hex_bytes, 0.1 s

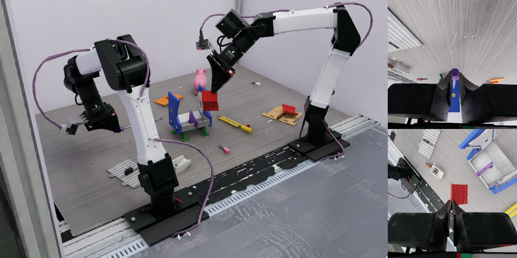R 65 540 1183, -69 70 -19, 17 41 90, 3. L -251 667 1144, 20 97 12, -51 0 86, 14. Camera 745, 0 50 86, 100 0 0

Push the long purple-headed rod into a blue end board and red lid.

7C47CE83078285963DFFF7D882B80E7DE8047F5FFF
